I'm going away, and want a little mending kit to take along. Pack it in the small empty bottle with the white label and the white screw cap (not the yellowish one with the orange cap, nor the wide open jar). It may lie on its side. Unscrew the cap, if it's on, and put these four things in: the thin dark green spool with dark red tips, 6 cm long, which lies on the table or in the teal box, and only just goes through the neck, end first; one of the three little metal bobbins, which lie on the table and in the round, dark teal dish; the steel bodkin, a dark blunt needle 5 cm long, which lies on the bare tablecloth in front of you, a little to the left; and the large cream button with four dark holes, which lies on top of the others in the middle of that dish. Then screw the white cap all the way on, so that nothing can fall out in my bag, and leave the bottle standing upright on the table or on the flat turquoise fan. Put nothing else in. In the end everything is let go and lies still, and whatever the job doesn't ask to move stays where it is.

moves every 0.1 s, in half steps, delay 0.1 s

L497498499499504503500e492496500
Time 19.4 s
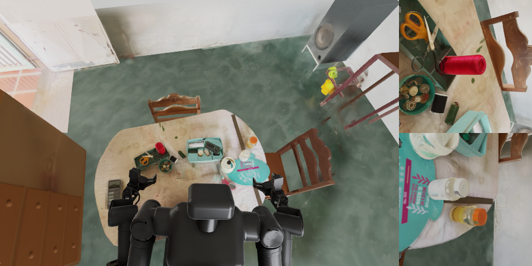C565 R595765306481557580597499523107e584735181 L432769312525559577595500469107e435736188

L489494493497512505500e470486499
L476488484493524513500e443468499
L466482479491534518500e418452505
L462468480488544521500e400438514
L464454480484552524500e387424529
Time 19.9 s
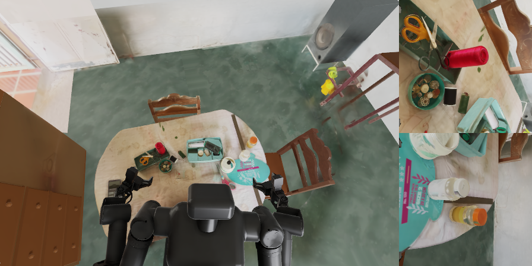C565 R595765306481557580597499523107e584735181 L429766308535565567586506449107e422729189

L471438486485558526500e387416541
L482428491484562524500e390410557
L496420495484564522500e401412571
L509418495484564522500e414418581
L518420497487562519500e431428587
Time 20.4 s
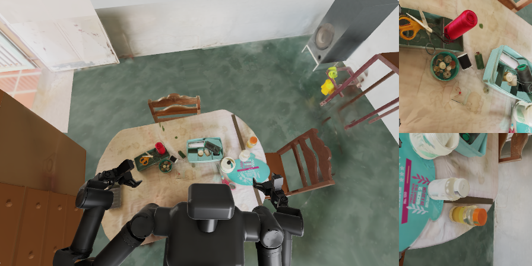C565 R595765306481557580597499523107e584735181 L426748304550581531544507410107e396709203

L525428499488556516500e446440584
L525438499489548512500e459452578
L522452497492536509500e473466561
L512472498495520506500e486480536
L504490501499508503500e494492514
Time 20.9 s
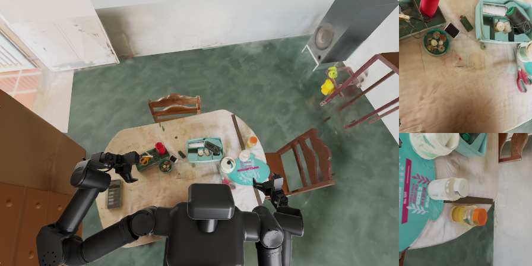C565 R595765306481557580597499523107e584735181 L432733303547588502503500400107e384696220

hold
hold
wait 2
R500504508503500501500e502506506
R501516531510498505500e504524520
R500534561515496508500e506544540
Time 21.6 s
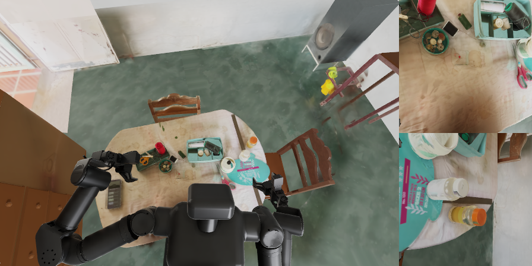C565 R595766307481555581597499523107e584736182 L433732303547588500500500400107e384696222

R488552581518490511500e510560560
R468560594523486512500e511562570
R451568593519484509500e511558574
R440564582516480505500e510550572
R441548565513480502500e508538560
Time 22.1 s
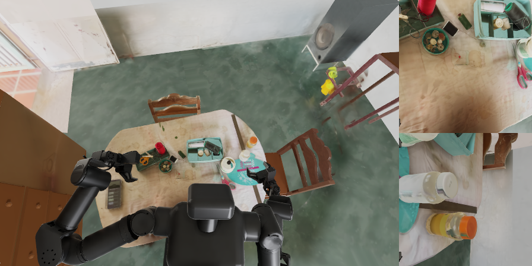C565 R588779328469539587594501534107e586749196 L432732303547588500500500400107e384696222

R460532540507488502500e504524541
R483514518e502510518
R497504505
hold
hold
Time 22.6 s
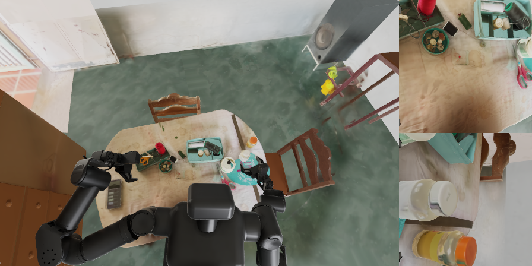C565 R582785335462534586592501540107e587754204 L432732303547588500500500400107e384696222

hold
R493504513499500498473
R488508523500500500473
R487508525500500500480e531500520
R494506514e538492509
R494504508
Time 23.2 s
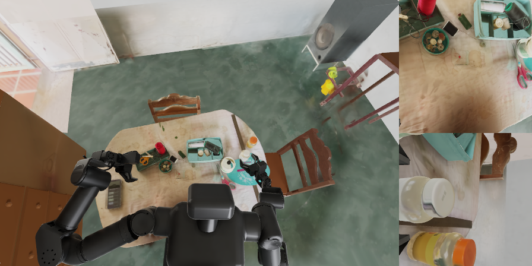C565 R580786339463535586592500540080e589754206 L432732303547588500500500400107e384696222

R493506511
R493504513
R495506512e520498511
R497506509e524494509
R496504508
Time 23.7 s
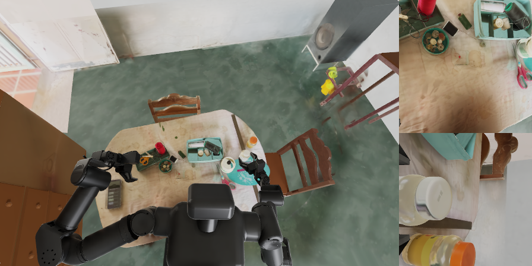C565 R579787341462535586592500540080e593754209 L432732303547588500500500400107e384696222

R494504508
R496502508
R497502505
hold
hold
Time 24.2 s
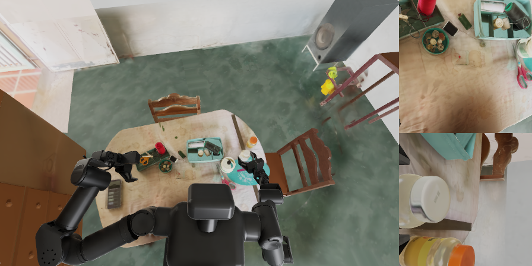C565 R578788343462535586591500541080e594754210 L432732303547588500500500400107e384696222

hold
hold
R500500500500500500460
R500500500500500500460
R500500500500500500460
R500500500500500500460
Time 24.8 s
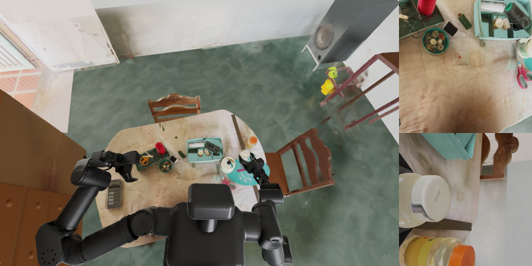C565 R578788343462535586591500540056e595754210 L432732303547588500500500400107e384696222

R500500500500500500460
R500500500500500500460
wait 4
R492456494500494500490
R482410489500488500490
R465388482504480499490
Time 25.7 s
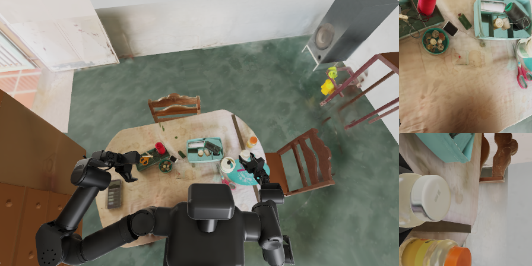C565 R577783342460536584590501543056e596753210 L432732303547588500500500400107e384696222

R451396471502474499490
R445432465502474499490
R443458465502478499490
R438474463500478500490
R459482475500486500490
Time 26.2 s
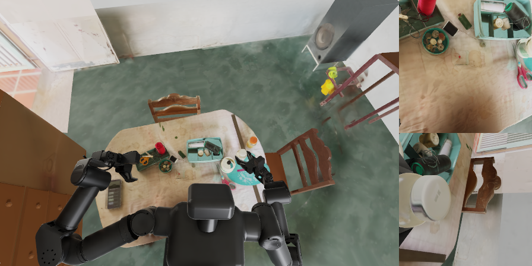C565 R564765335444535575580500560056e603749208 L432732303547588500500500400107e384696222

R459494475500488500490
R443498465500484500490
R433496458501480502490
R458496473501486502490
R458498473500488500490
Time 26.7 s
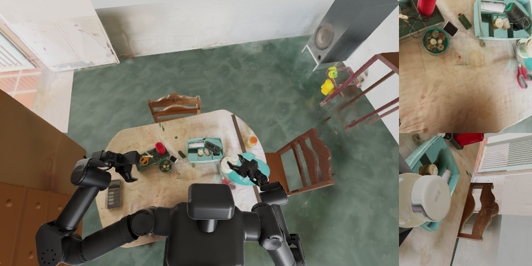C565 R552763327434534567572500570056e605747206 L432732303547588500500500400107e384696222

R443498465500484500490
R431496459500480500490
R456498474500488500490
R456498474501488502490
R445502465500484500490
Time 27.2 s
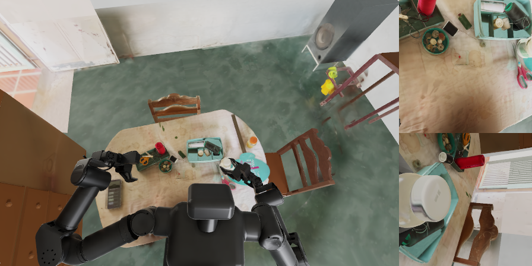C565 R540763320427535559563500578056e606746206 L432732303547588500500500400107e384696222

R433502458500480500490
R456498474501486502490
R459508475501486502490
R451524469500482500490
R440532462498478501490
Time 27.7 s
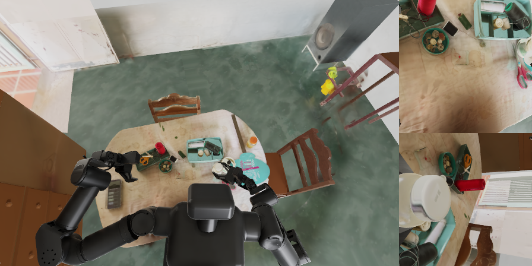C565 R528765313420535549552500585056e608746208 L432732303547588500500500400107e384696222

R464518478500486500490
R469528482501488502490
R466546477501484502490
R463554474498482501490
R474534485500486500490
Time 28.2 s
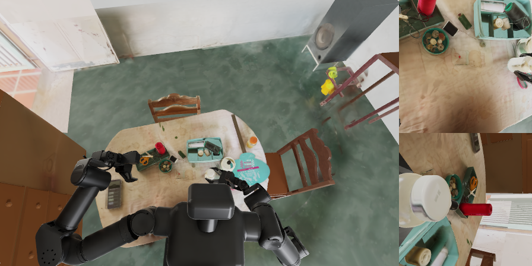C565 R518774306414534537539500592055e608747212 L432732303547588500500500400107e384696222

R480528489500490500490
R482530489500490500490
R484530488500490500490
R487522493500494500490
R489516493500496500490
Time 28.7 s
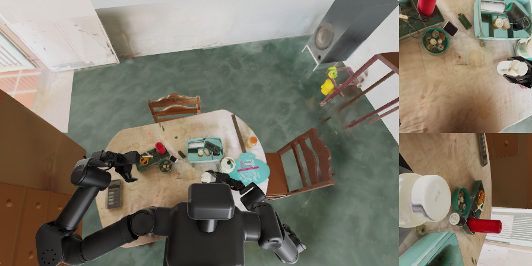C565 R513783304411535529531500595055e607749215 L432732303547588500500500400107e384696222

R490512495501494502490
R492510496
R493508498
R492508496500498500490
R495508497
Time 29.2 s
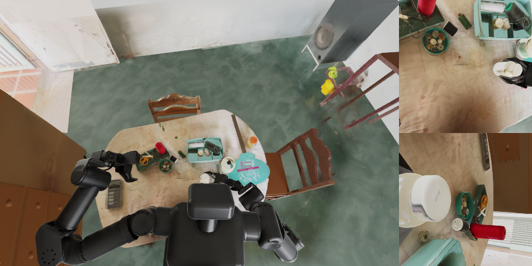C565 R511786302410535526528500596055e606750216 L432732303547588500500500400107e384696222

R495506497500496500490
R494504495
R496502499
hold
hold
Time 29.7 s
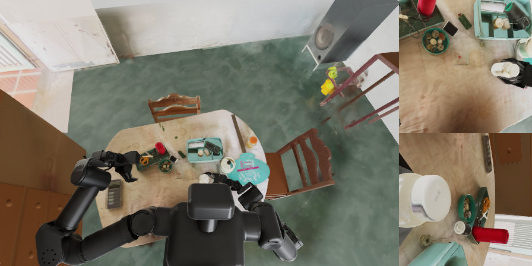C565 R510788302410535525526500596055e606751217 L432732303547588500500500400107e384696222

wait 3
R499502498
R500506500
R500510500
R500510500
R500510500
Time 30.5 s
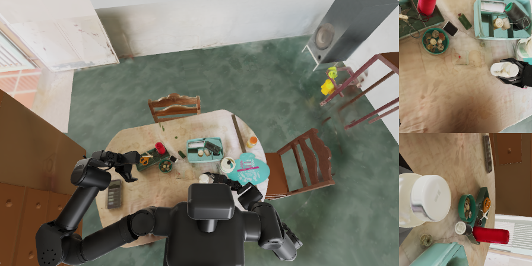C565 R510789302409535525526500597055e606751217 L432732303547588500500500400107e384696222

R500510500
R502512499
R500500500500500500490
hold
hold
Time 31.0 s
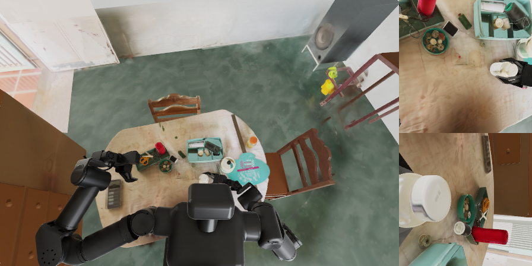C565 R510789302409534525526499597055e605752217 L432732303547588500500500400107e383696223

hold
L503500503e499500504
L512500511502506499500e495500516
L525502519504512501500e491500532
L539504530506516500500e488500550
L554506538509522501500e485498567
L566506542511528501500e488494581
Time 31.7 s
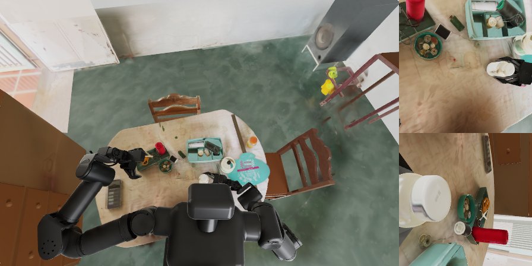C565 R510789302409534525526500597055e605752217 L439733308546589499491504400107e382695231

L580506542513532500500e492490595
L590508541513534502500e497486606
L600510538512538505500e505480618
L608512531512540505500e518474624
L615516519514542506500e529468625
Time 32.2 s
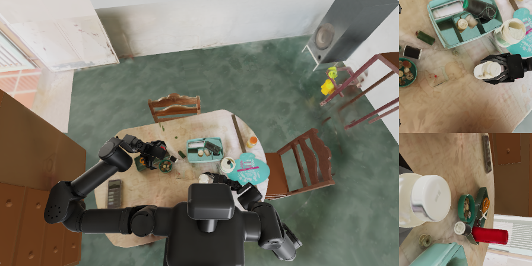C565 R510789302409534525526500597055e605752217 L461735319544590496462514409107e382691257

L618522507513544508500e542460623
L615524500514544510500e557452623
L612530490514544510500e569448615
L604536478514546512500e581444605
L593542469513544515500e592442595
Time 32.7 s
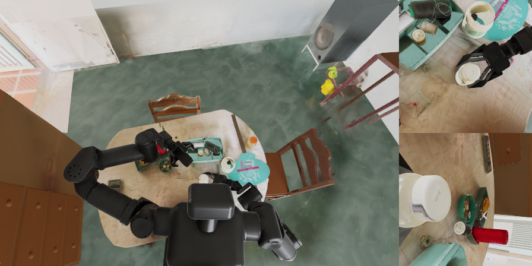C565 R510789302409534525526500597055e605752217 L491742319534594492429521433107e395680288

L581548464513542515500e601440584
L568552462513542515500e606442570
L553554461512540517500e610444558
L541556462512538517500e612448545
L529556466512534517500e609454533
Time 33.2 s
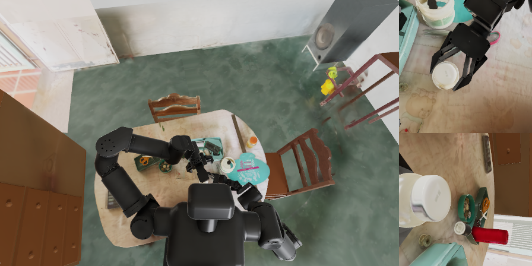C565 R510789302409534525526500597055e605752217 L510754309519598493407516467107e421666307

L516554470510530518500e603460520
L507550475509528516500e596464512
L500544481509524514500e583470505
L496536487508520512500e571478501
L493528492507516510500e556484497
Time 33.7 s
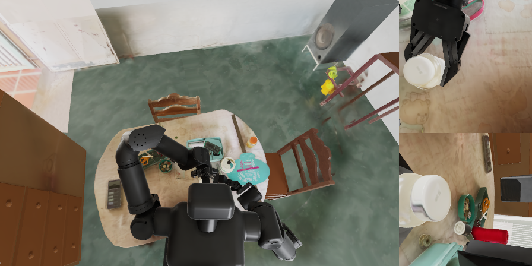C565 R510789302409534525526500597055e605752217 L514767302505600497400505492107e445658312

L494520495505512509500e541488498
L496512499504506505500e525492499
L499504503e510496497
hold
hold
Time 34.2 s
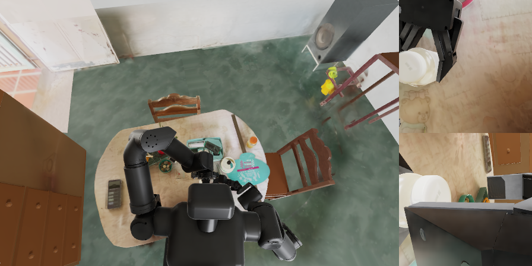C565 R510789302409534525526500597055e605752217 L513771300500600500400500500107e453655311

hold
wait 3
L498504501500500500460
L500508500500500500460
L499510498498500501460e480536517
L499512498498500501478e473544521
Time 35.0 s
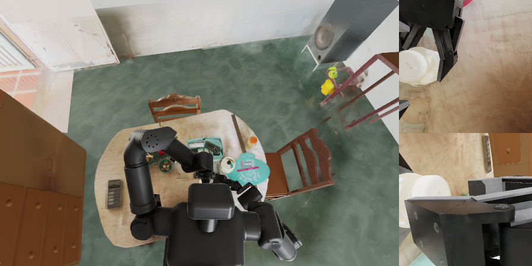C565 R510789302409534525526500597055e605752217 L513772301499600501400499500072e453656312

L503512495497498499491
L503510497
L502508499e485530511
L502510499e479538513
L503510495
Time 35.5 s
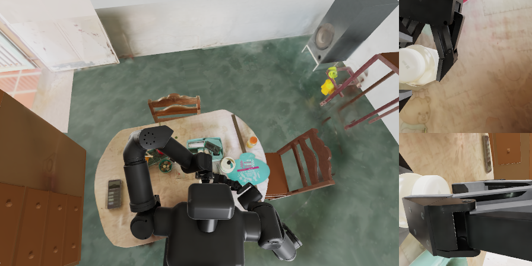C565 R510789302409534525526500597055e605752217 L513774301499600501400499500057e450663315

L501510496
L500508500
L500506500e485522507
Le487520504
L503500497
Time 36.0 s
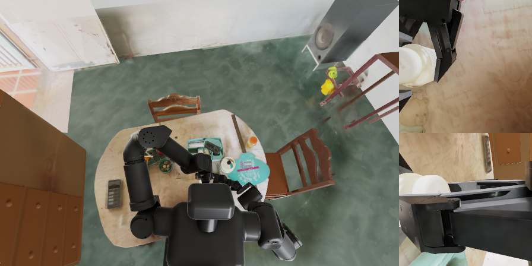C565 R510789302409534525526500597055e605752217 L513776301499600501400499500057e448668316

hold
hold
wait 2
L499500498499500498460
L500500500500500500460
L499502498500500500460
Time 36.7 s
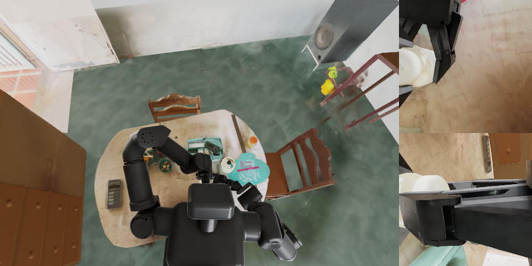C565 R510789302409534525526500597055e605752217 L513776301500600500400500499043e447669316

L500502500500500500460
L500502500500500500460
L500502500500500500460
L500500500
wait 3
L500500500500478500490
L500500500500456500490
L502500499499448498490
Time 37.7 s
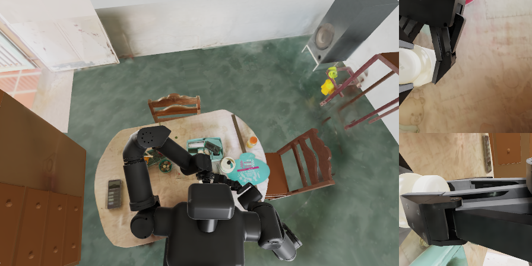C565 R510789302409534525526500597055e605752217 L513776301499600500401499488041e447670317

L502500499499446498490e487552510
L502500499499446498490e491562511
L501500497499446498490
L502500499500446500490
L504500499500446500490
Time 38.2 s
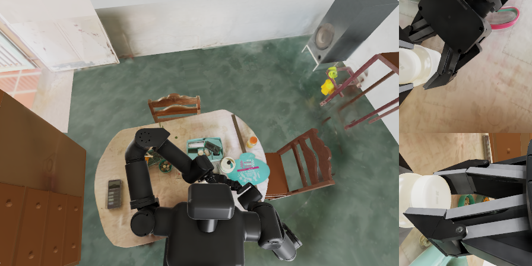C565 R510789302409534525526500597055e605752217 L513776301500600500418500442041e445682319

L504500499499446498490
L504500499499446498490
L504500499499446498490
L500500500500500500490
L500500500
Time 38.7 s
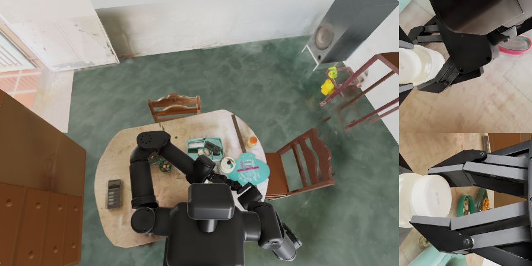C565 R510789302409534525526499597055e605752217 L513776301500600501437500423041e446695320

hold
hold
hold
L500498500500496500490
L500498500500490500490
L500498500500490500490
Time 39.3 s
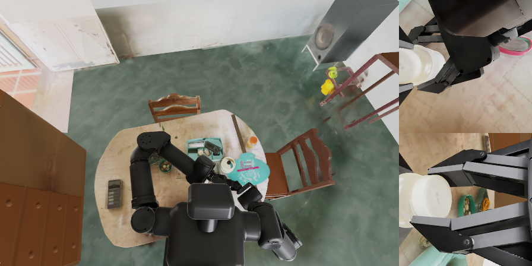C565 R510789302409534525526499597055e605752217 L513776301499600500439500421041e447697320

L502498499500492500490
L502498499500492500490e506496500
L503498501500492500490
L501498502500492500490
L501498502502492499490
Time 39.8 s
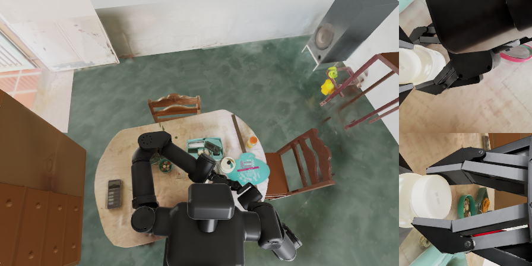C565 R510789302409534525526500597055e605752217 L513776300499600500445500417041e448699320

L501498502500492500490
L501498502500492500490
L501498502500490500490
L501498502500490500490
L501498502500490500490
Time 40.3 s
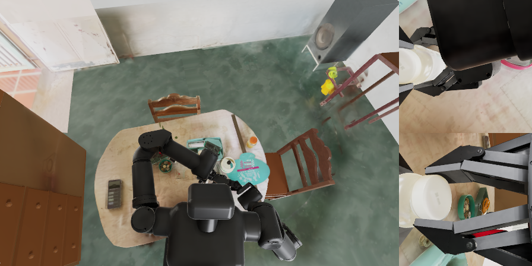C565 R510789302409534525526500597055e605752217 L513776300499600500452500412041e450697320

L501498502500488500490e507484502
L501498502500488500490e507480502
L501498502500488500490
L501498502502488499490
L501498502500488500490e507462502
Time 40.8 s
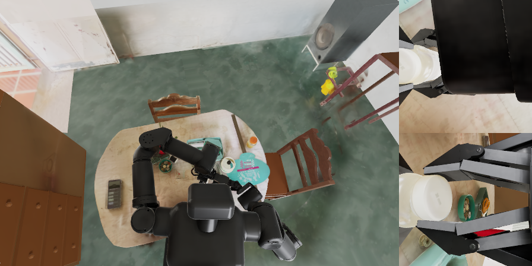C565 R510789302409534525526500597055e605752217 L513775300500600500461500408041e451694320

L501500502500486500490e509446501
L501498502501486502490
L501500502501484502490
L501500502500482500490e506462498
L501500502500480500490e505458496
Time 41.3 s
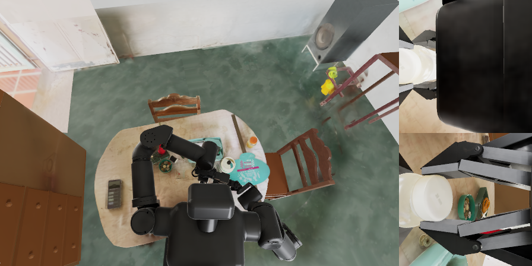C565 R510789302409534525526500597055e605752217 L513775300499600500474500403041e452687320

L501498502502480499490
L501496502502478499490
L501494502500476500490
L501478502500482500490
L501464502500488500490
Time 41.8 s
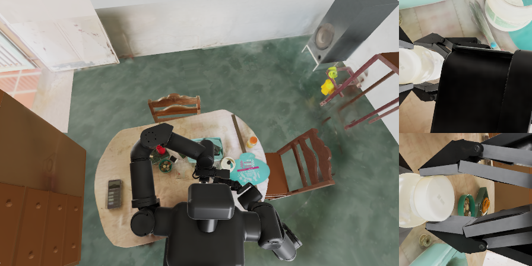C565 R510789302409534525526500597055e605752217 L513774300499600500493500400041e451679319

L478442490500502500490
L454426479502514499490
L437426467502522499490
L432432463502524499490
L459462477501514497490
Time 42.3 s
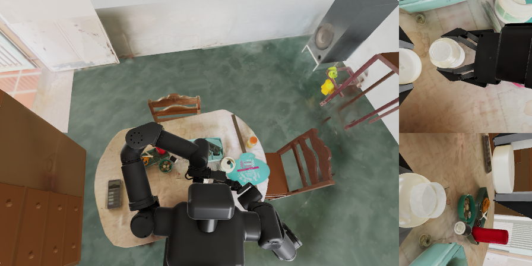C565 R510789302409534525526500597055e605752217 L503759295499600500485500401041e443670316

L488486495e484484490
Le501488496
L497500503
hold
hold
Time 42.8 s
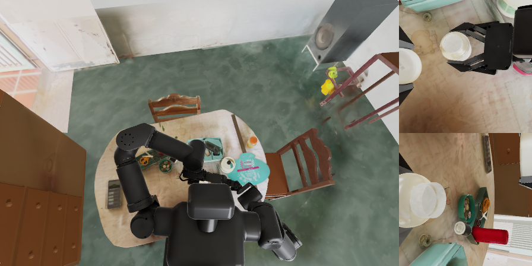C565 R510789302409534525526500597055e605752217 L500756293500600500481500402041e438668314

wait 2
L499510503e503506503
L496540508e503528510
L492578509499502503490e503560518
L486608502e503584522
L482626491496504501490e502598518
L480628475496506501490e499602511
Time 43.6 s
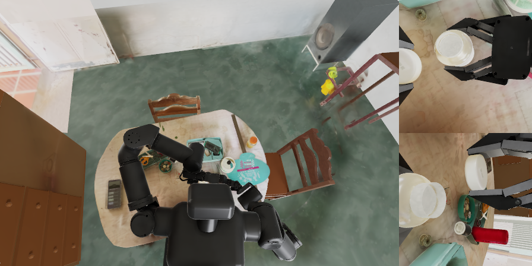C565 R510789302409534525526500597055e605752217 L498776296500600503479503402041e439681317

L475618462494506502490e499596504
L481594460494506502490e500578500
L487558471e499550498
L496524487e499520498
L501506496
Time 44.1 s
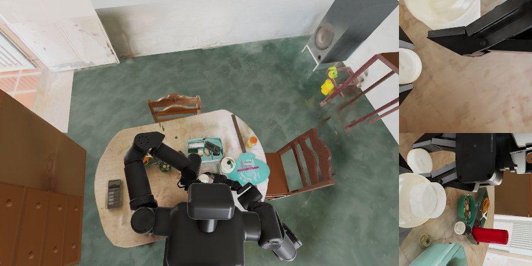C565 R510789302409534525526500597055e605752217 L494795290499600500475500403041e438697318

hold
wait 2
L502504499
L502508499
L502510499
L502510499
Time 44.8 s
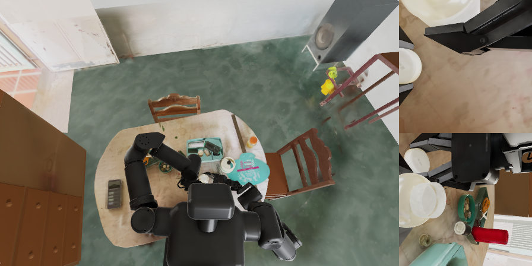C565 R510789302409534525526500597055e605752217 L494796290499600500475500403041e439698318

L500508500
L500506500
L500506500
L500508500
L500510500
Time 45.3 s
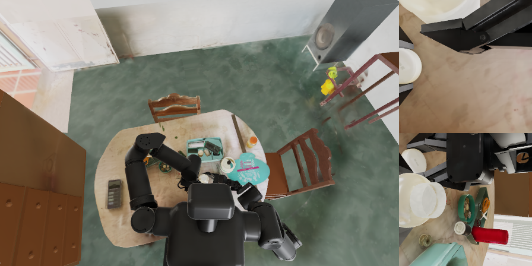C565 R510789302409534525526500597055e605752217 L494798290499600500475500403041e439700318

L500500500
hold
L500498500
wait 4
L500498500500500500514
L501498502500500500514
L501498502500500500512
hold
hold
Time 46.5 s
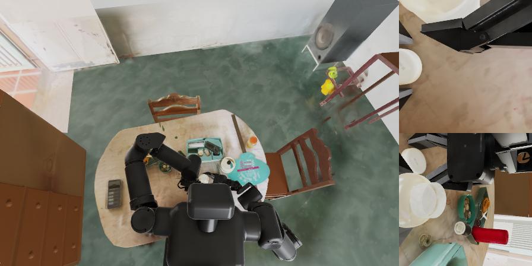C565 R510789302409534525526500597055e605752217 L494798290499600500475499403053e438699318

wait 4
L481464521
L464428540
L478446538
L497482516
hold
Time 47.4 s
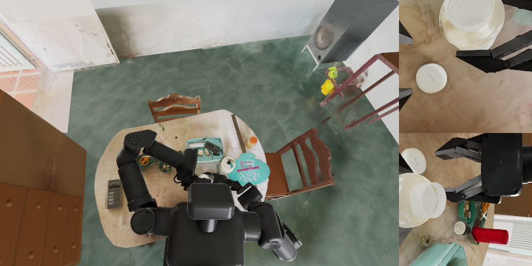C565 R510789302409534525526500597055e605752217 L490789295499600500475500403053e431691316

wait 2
L488508510500490500500e491490497
L465520536498468501500e471468488
L442528564501448502500e456450480
L444522563504454501500e462458480
L468510533503480501500e480478489
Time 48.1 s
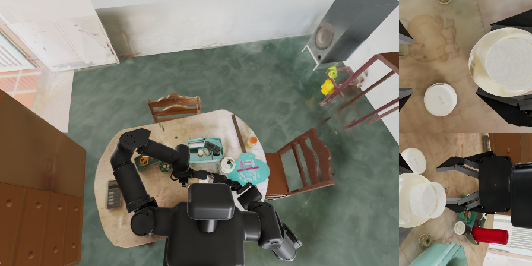C565 R510789302409534525526500597055e605752217 L483792303500600499499499400053e426686314

L490502507
hold
hold
hold
L498504501500500500462
